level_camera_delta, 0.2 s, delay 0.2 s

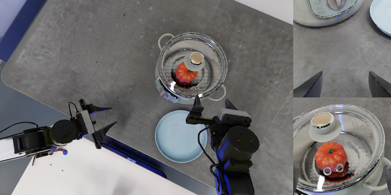R 186 567 91, 0 53 85, 97 19 -12, 88. L -124 676 56, 76 53 38, 34 18 -93, 45. Camera 796, 0 98 17, 100 0 0

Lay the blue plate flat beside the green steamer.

R477502598483485481500 L564502450532545545499
